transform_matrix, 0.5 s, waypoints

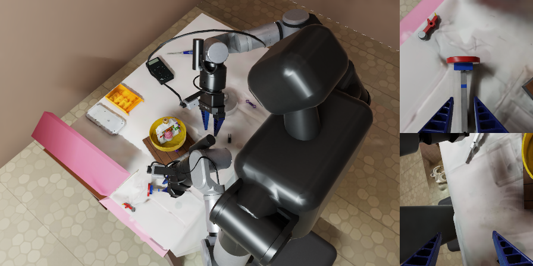R 295 -60 169, -31 54 -78, 83 -25 -50, 61. L 323 173 55, 49 37 -79, 61 -79 1, 26. Camera -42 415 1153, 32 -39 -86, -78 -62 -1
right matrix: 0.463 0.830 -0.311 0.295 0.805 -0.247 0.540 -0.060 0.371 -0.500 -0.782 0.169; gripper: 0.061
left matrix: 0.621 0.612 0.489 0.323 0.488 -0.791 0.370 0.173 0.613 0.009 -0.790 0.055; gripper: 0.026

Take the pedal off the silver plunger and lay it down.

right matrix: 0.733 0.632 -0.252 0.313 0.570 -0.369 0.734 -0.020 0.371 -0.681 -0.631 0.204; gripper: 0.060
left matrix: 0.621 0.614 0.486 0.323 0.488 -0.789 0.374 0.173 0.613 0.005 -0.790 0.056
